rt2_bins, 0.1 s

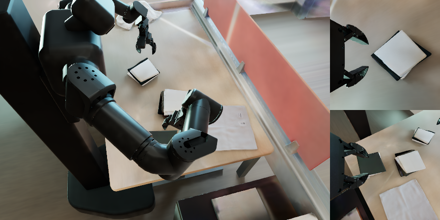R 293 -135 198, -14 27 -95, 79 -55 -27, 60. L 307 579 88, 4 11 -99, -93 37 0, 81. Camera 116 -663 1122, 15 57 -81, 97 -25 0

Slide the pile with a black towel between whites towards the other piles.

0 128 128 128 128 128 128 109 127 128 116 128 128 129 59
